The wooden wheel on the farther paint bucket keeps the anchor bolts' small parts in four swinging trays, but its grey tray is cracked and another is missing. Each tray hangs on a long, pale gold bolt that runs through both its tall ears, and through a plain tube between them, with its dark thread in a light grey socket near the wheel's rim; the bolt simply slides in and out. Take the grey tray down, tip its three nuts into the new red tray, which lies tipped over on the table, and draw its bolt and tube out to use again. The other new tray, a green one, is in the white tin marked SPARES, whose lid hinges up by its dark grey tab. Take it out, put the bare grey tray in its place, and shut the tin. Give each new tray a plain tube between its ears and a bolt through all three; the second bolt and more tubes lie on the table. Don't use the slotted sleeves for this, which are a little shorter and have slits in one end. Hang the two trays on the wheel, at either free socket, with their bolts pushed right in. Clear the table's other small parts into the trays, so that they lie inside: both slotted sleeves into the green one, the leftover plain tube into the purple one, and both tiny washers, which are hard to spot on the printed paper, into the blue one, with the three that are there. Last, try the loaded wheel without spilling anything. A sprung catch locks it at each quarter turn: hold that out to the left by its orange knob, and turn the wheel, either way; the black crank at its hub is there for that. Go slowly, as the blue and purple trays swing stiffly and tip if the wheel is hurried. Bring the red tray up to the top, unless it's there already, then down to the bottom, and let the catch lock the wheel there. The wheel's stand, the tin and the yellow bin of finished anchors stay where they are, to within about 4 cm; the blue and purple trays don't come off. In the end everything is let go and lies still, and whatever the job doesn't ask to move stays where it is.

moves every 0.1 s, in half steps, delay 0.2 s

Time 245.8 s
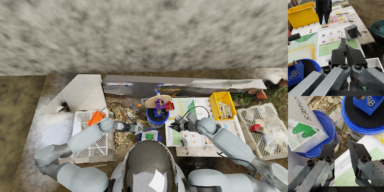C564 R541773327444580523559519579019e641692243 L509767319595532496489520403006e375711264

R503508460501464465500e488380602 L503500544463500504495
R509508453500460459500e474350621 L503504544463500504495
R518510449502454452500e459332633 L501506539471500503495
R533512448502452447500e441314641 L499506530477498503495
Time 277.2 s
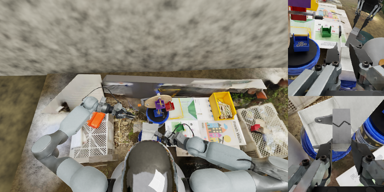C564 R521776310444576532549500587025e641685250 L480755337592533481488478403016e375702273

R477502514502492499490
R474502506500488500490
R473502509500488500490
R481502512502492499490
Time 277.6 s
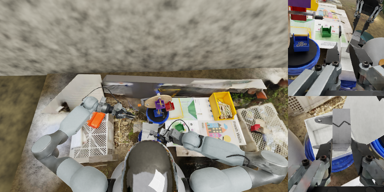C564 R514776312441576526541500591025e639692257 L480755337592533481488478403016e375702273

R482500509502494499490
R486500508500494500490
R488500507
R491502510502496499490
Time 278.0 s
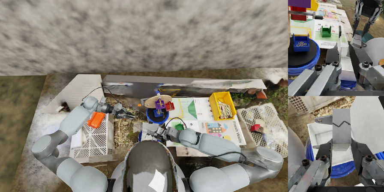C564 R511776313440576523536500593025e637694261 L480755337592533481488478403016e375702273

R490502506e495492524
R490502506500496500490e495490526
R493502503
R497502503
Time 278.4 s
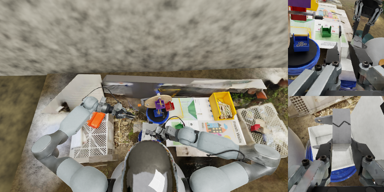C564 R509775314439576522533500594025e636695264 L480755337592533481488478403016e375702273

hold
hold
R500504500
R500504500
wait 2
R500528500
R498552496
R501566493
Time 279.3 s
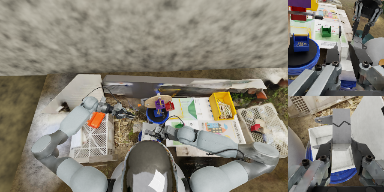C564 R508776314438576521533500595025e636695266 L480755337592533481488478403016e375702273

R501562497
R502546499
R502538499
R502532499
